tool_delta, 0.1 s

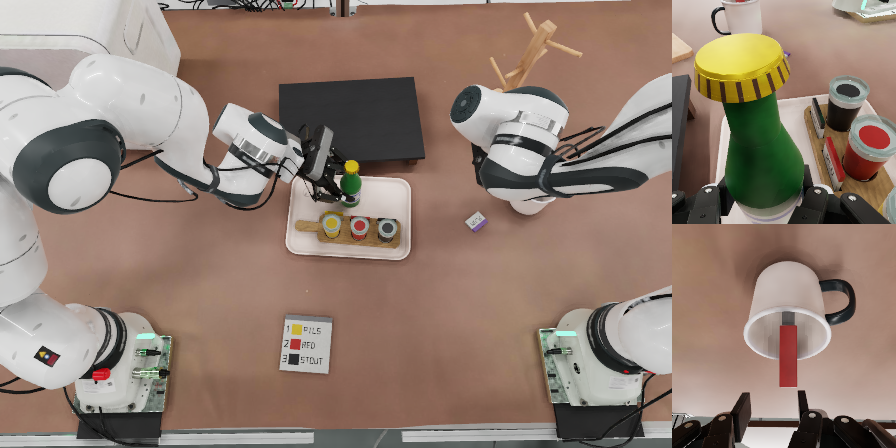R 465 872 443, 72 70 0, -4 4 100, 44. L 25 971 459, 77 61 -19, -24 0 -97, 53. Camera 1037, -1 94 35, 100 2 0

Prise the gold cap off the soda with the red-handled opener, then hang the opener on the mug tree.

R501505511501491505501 L497501500500499500460
